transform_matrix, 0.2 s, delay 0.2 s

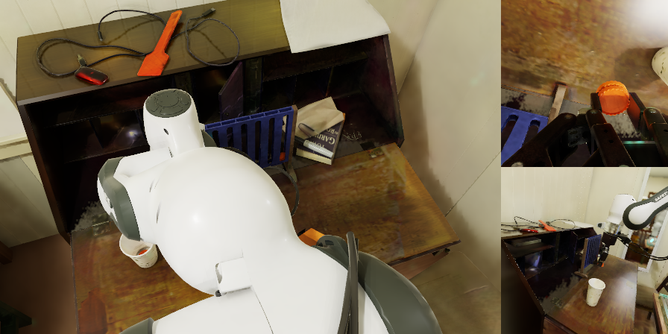R 466 -7 155, 11 4 -99, -25 97 1, 30. Camera -4 4 908, 55 -20 -81, -34 -94 0
matrix: -0.961 -0.255 0.107 0.466 -0.252 0.967 0.043 -0.007 -0.115 0.014 -0.993 0.155; gripper: 0.030

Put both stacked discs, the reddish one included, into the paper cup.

matrix: -0.936 -0.349 0.043 0.449 -0.348 0.937 0.017 0.053 -0.046 0.001 -0.999 0.153; gripper: 0.000
